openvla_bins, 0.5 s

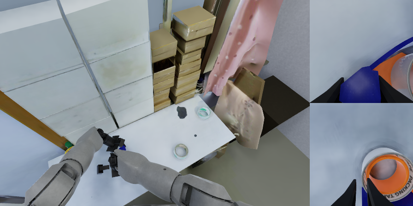R -216 389 887, -20 59 78, -22 -80 55, 14. L -205 299 989, 62 58 54, -25 79 -56, 43. Base. Camera 1031, 1 -57 -82

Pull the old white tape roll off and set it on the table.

129 133 133 127 128 127 42 128 128 128 128 128 128 99 128 128 128
